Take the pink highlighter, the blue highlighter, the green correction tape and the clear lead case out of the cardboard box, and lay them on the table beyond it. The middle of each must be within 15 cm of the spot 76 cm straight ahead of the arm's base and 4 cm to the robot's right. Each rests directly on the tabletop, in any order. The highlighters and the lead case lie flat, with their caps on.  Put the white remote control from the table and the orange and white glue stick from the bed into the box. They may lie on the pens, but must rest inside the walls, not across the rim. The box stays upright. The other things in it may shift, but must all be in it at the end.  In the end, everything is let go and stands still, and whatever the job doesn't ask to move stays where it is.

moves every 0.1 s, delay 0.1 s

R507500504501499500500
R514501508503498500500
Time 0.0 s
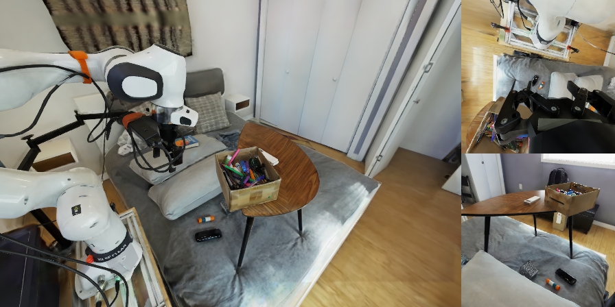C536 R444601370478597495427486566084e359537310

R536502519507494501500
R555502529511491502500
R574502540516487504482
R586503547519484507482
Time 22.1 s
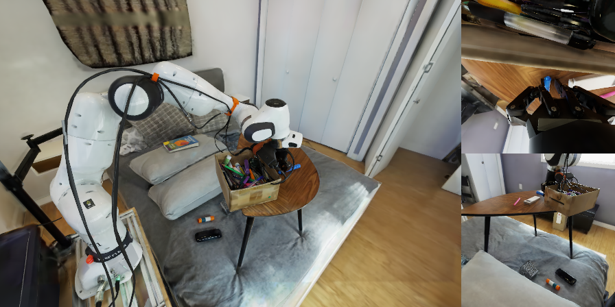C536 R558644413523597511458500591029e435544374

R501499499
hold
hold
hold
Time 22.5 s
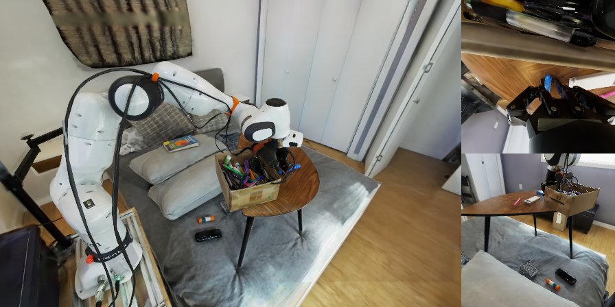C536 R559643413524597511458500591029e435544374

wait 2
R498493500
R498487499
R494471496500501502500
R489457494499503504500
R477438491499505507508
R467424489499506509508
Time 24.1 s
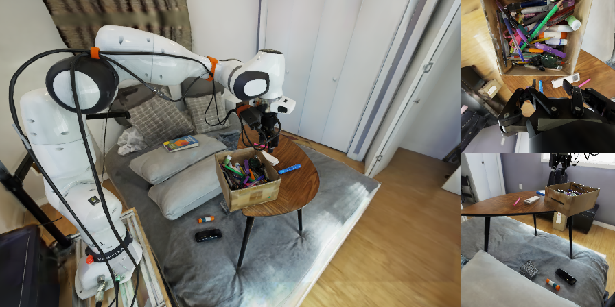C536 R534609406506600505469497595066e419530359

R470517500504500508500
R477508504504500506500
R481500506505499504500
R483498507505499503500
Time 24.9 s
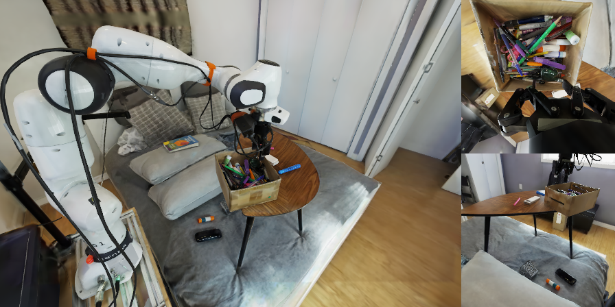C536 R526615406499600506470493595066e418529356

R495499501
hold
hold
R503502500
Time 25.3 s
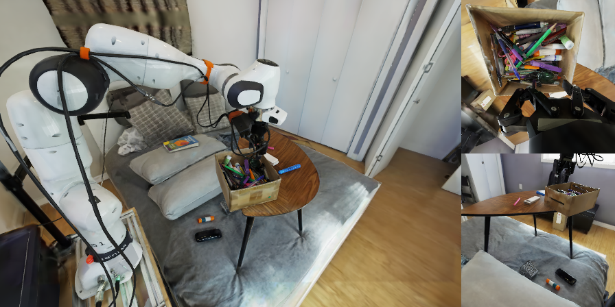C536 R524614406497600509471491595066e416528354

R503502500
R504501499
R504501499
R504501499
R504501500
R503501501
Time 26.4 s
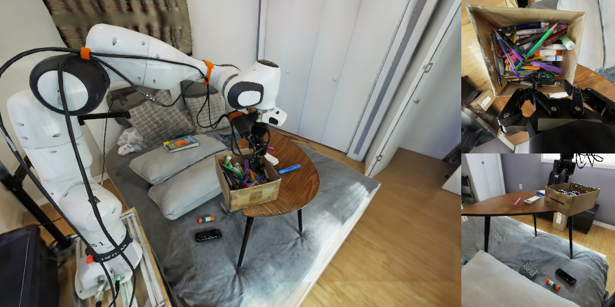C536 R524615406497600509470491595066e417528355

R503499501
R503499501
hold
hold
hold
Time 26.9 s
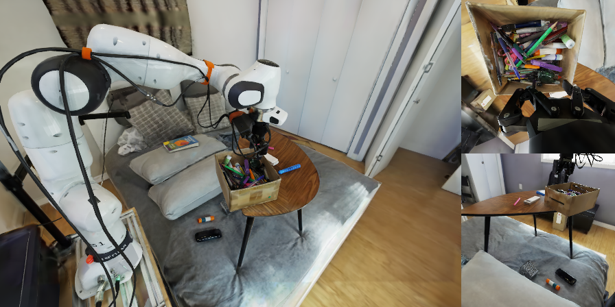C536 R525615406498600509470491595066e417528355

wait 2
R497508499
R494516499
R493531500
R491543502
R491542502
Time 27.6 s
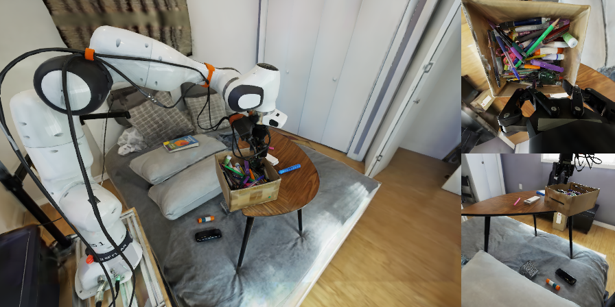C536 R525620406498600508471491595066e418529356

R492535501
R494521500
R495510500
R495503499
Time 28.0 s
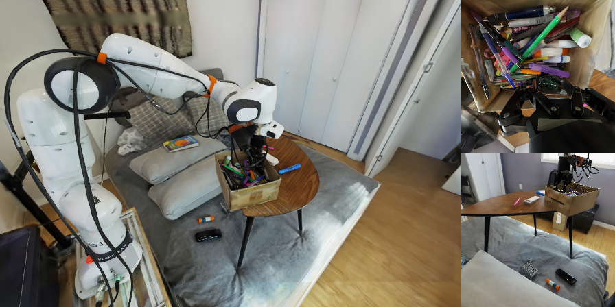C536 R524629407498600508471492595066e419530358

R495500499
R494500499
R494500500
R494500500501499500460
R494498499501499500460
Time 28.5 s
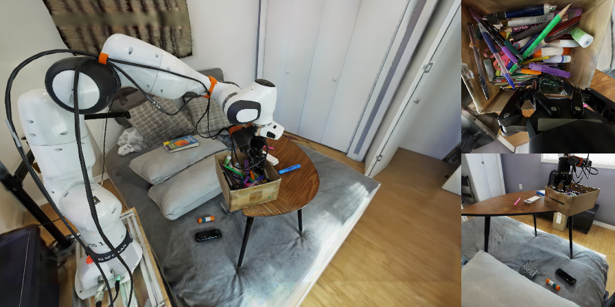C536 R524629407498600508470492595063e419530358

R495497499501499500460
R496497499500500501460
R496498499500500501460
R497499499500500501460
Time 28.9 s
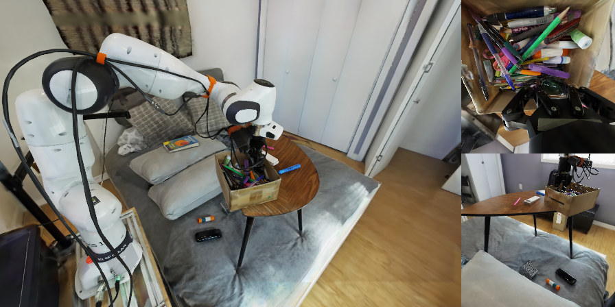C536 R524629407498600508470491595050e418529358

R497499499500500501460
R497499499
R497499499
R497500500
R497500500
R498500500
R498500500
R498500500
R498500500
R498500500
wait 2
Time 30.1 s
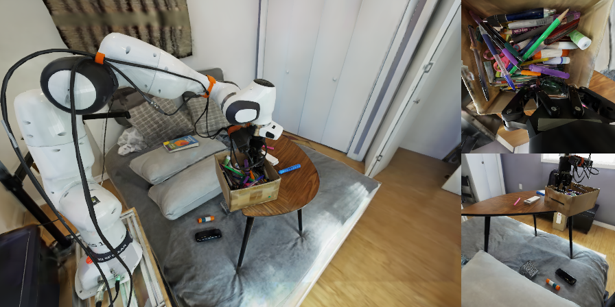C536 R523629407497600509470491595050e418529357

hold
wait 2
R499494500
R498487499
R496469498
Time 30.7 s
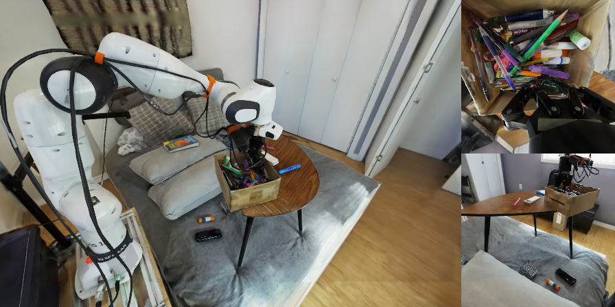C536 R523628407497600509470491595050e418529357

R495451497
R493435501498501494490
R493425505497502490490
R499439516496503485490
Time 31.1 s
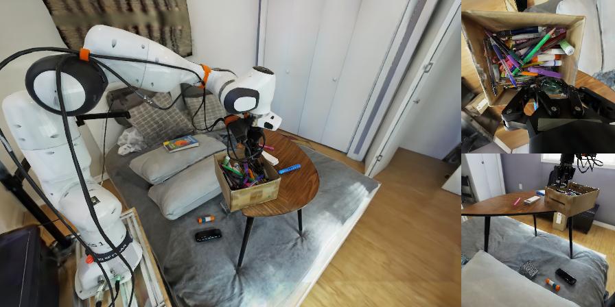C536 R519617407496600509468490594050e415527352

R505456525496504482490
R525486533496504481490
R546509540497504480490
R567530540497503482490
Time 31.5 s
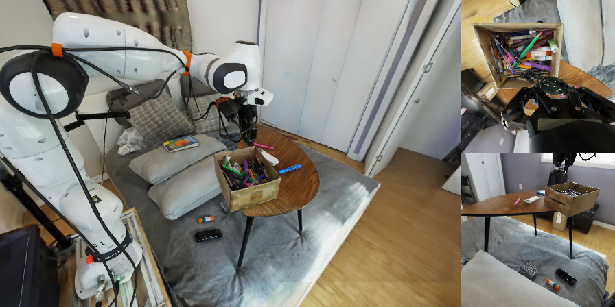C536 R518603414509599507469496595050e410526348

R582543538497503484490
R592549536496502486490
R598551536497502488490
R600552534498501490490
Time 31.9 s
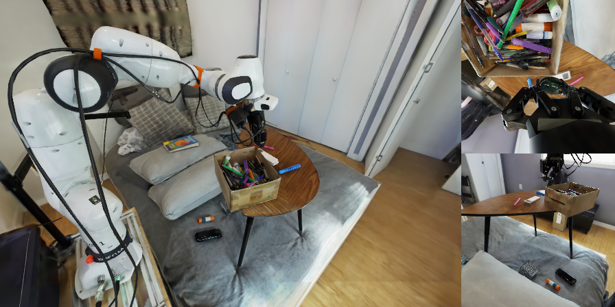C536 R534614423521598504471502596050e418531361

R601553533498500490490
R596552532498499491490
R591551531497499492490
R575544528498498492490
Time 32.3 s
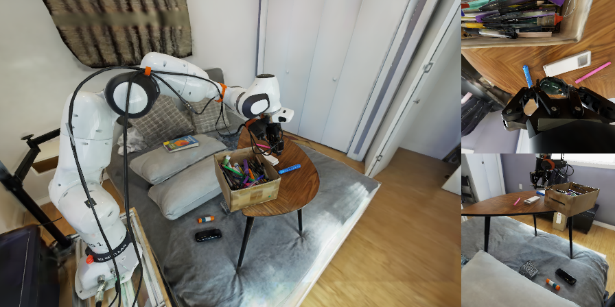C536 R558632430526596501473506596050e434546377

R561538524498498493490
R543529519499498494490
R530521516500498495490
R522512513501498495490
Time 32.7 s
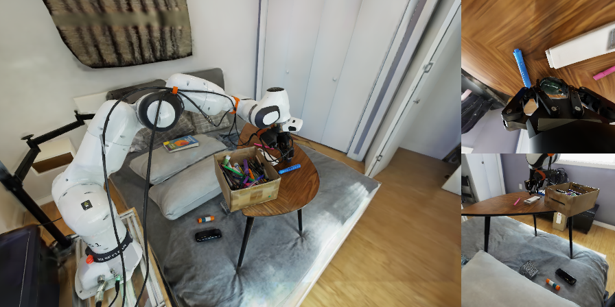C536 R569642434528596499473509596050e444558383

R517506511501498496490
R515502510501498496490
R515500509501498496490
R514500508501499496514
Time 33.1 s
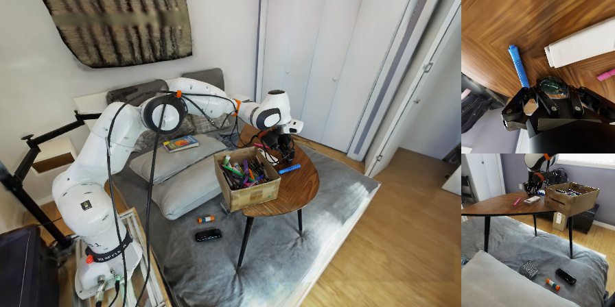C536 R570644435529596499473509596050e445561384

R513500507501499496513
R512500507501499496513
R511501506501499497507
R510501505501499497500
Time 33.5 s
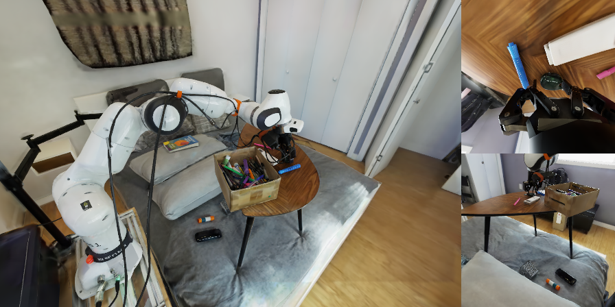C536 R571644435529596499473509596063e446561384

R510501505501499497500
R509502505501499497500
R508502504501499497500
R506502503
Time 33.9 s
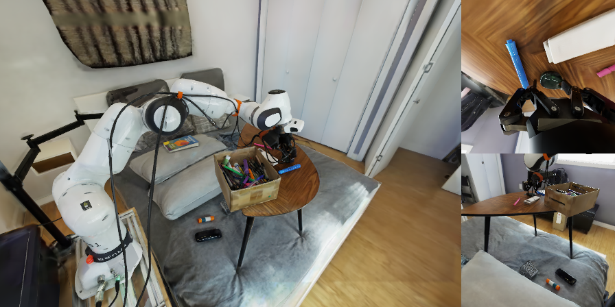C536 R573644436531595500473509596062e446562384

R504501501
R502499500
R501498499
R500498499
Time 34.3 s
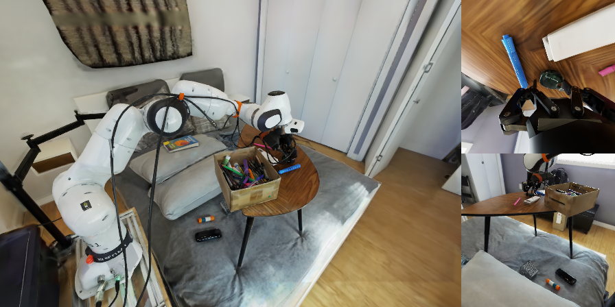C536 R574644437532595501472509596062e447563385

hold
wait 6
R497492499
R496485499
R488464495499500502500
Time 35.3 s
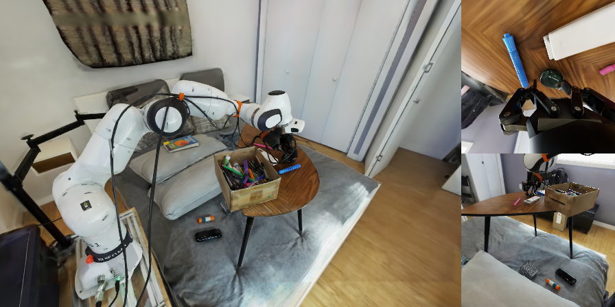C536 R574643437533594501472509596062e446562384

R479446490498500504500
R460436473497499510492
R445433457495499515492
R433442440493499518485
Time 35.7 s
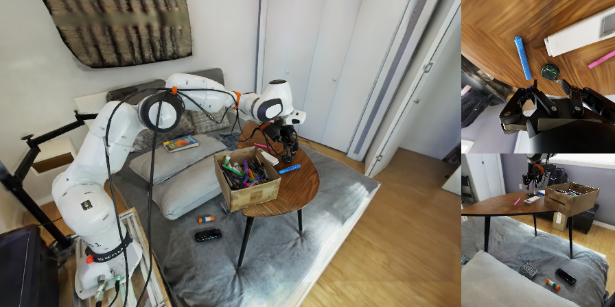C536 R571631435529596500471508595057e444557382

R426452429492499520492
R421462425492499520484
R419468424492500520491
R415478424492499519482
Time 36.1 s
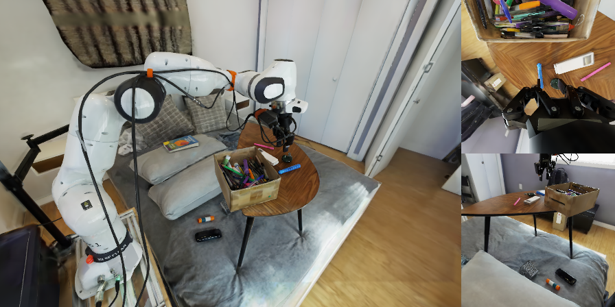C536 R554615417511599495469508595043e436544373

R412487425492499518487
R410499426492498518488
R408508427492497518494
R412514432492497517500
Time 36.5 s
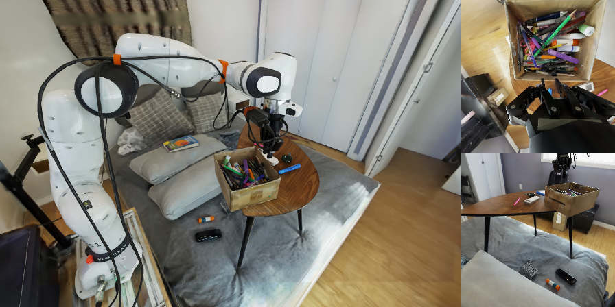C536 R533611396493599489468509594025e427534362

R417516436492496516500
R434512450493497512500
R449508462495497509500
R467503476496498505500
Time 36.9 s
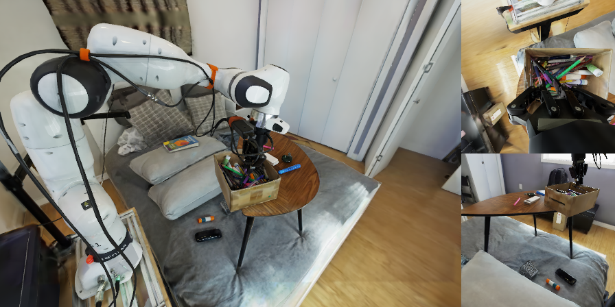C536 R514616380477596483464508593024e419529353

R479499484496498502500
R487497488496499500500
R490496490496499500500
R492496491496499500500
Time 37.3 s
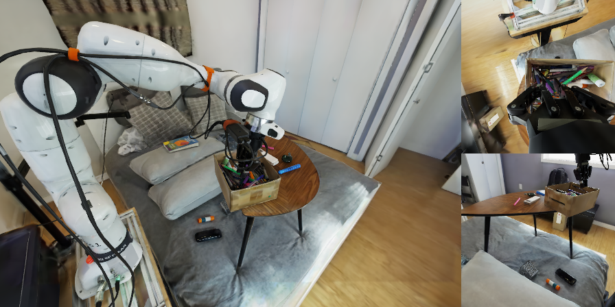C536 R509617378474595483463507593024e416527350

R492496491496499500500
R493496493497499499500
R495497495
R496498498
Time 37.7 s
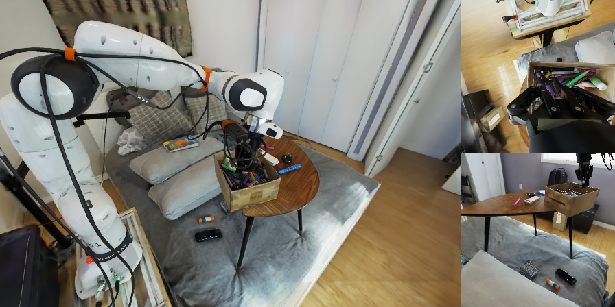C536 R507616375475595480461509592024e415527349

R498499499
hold
R501501501
R502501502
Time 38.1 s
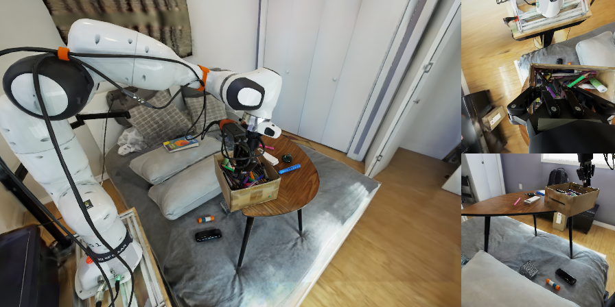C536 R507615375475595480462510592024e414526348

R502501501
R502501501
R503501500
R503501500
R503501500
R503501500
R499507498500497501500
R496513496499493501500
R492527492500492502500
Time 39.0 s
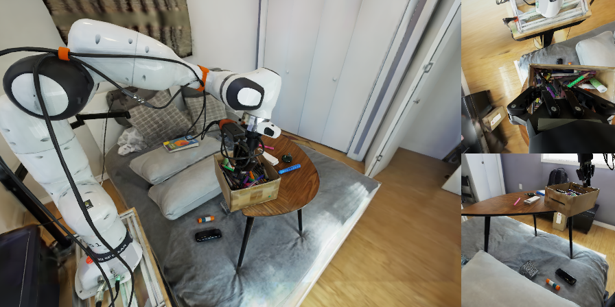C536 R506616375475594479462510592024e414526348

R489538490500492501500
R489538491501494501500
R491532492501496500500
R494518495502497500500
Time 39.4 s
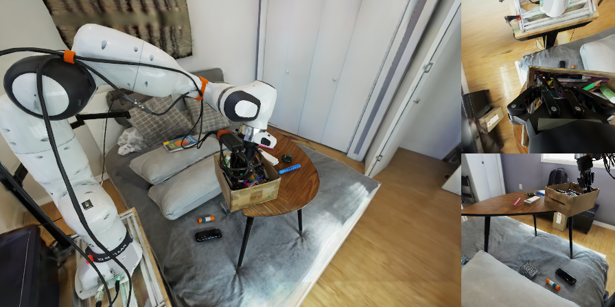C536 R503627372474594476457511590024e414526348

R497508497502497500500
R499502499503497499500
R501500499503497499500
R500499499503497499500
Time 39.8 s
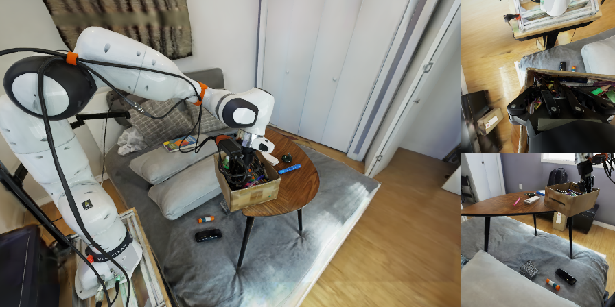C536 R502629372474594476457511589024e414526348

R500499499502498500500
R499498499502498500476
R500498499502499500476
R500499499501499500479
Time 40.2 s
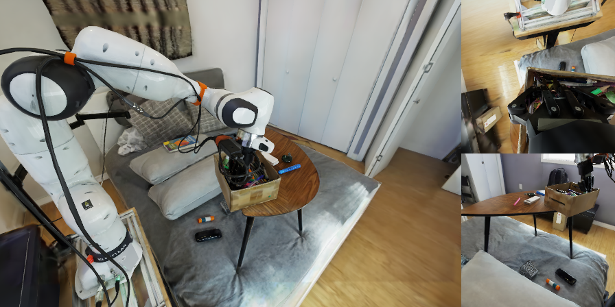C536 R503628372475594477455510589015e413526347

R500499500501500500485
R500500500500500500485
R500500501500500500485
hold
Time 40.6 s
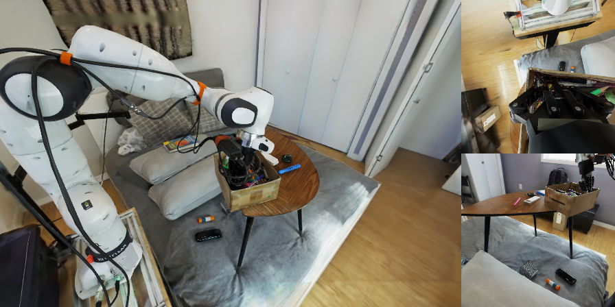C536 R502628372475594477455509589015e413526347

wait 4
R501494501
R501487503
R502468507
R503450510
R508428515
R513413519499500500490
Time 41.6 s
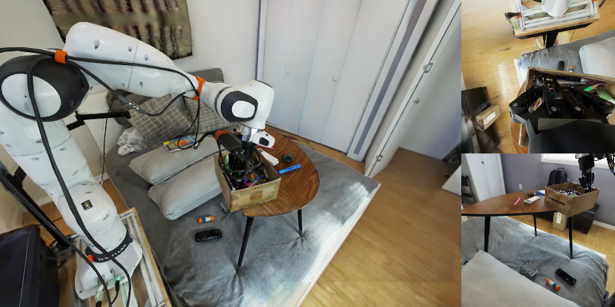C536 R503621373476595478454509588015e412526346

R521416530502495495490
R527426540505490492490
R536451556511482487490
R543472569515476483490
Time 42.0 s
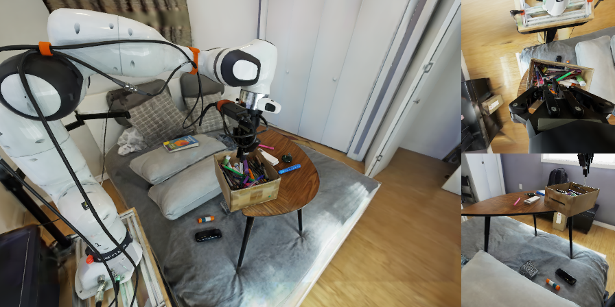C536 R510598382486597481449509586015e411525346

R550494579519472481490
R553509582521471481490
R554522581523471484490
R555531579523471485490
